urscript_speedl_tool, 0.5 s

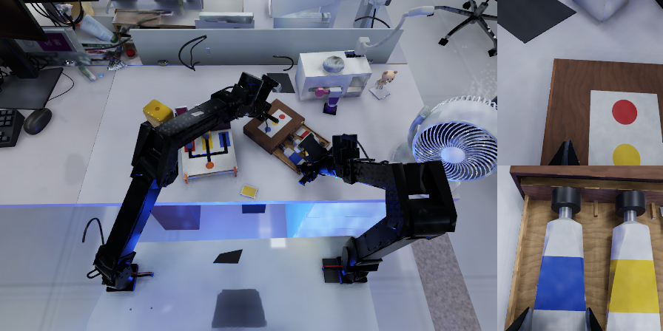R 179 812 453, -49 72 48, 69 -1 72, 35. L 63 758 627, 46 71 53, 76 0 -65, 0. Camera 832, 1 88 48, 100 -1 0

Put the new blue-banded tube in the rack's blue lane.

speedl(in_tool([0.091, -0.036, -0.057, 0.02, -0.05, -0.59]), a=5) # right
rq_move(185) # right
speedl(in_tool([0.005, -0.002, -0.042, -0.03, 0.05, 0.03]), a=5) # left
rq_move(255) # left
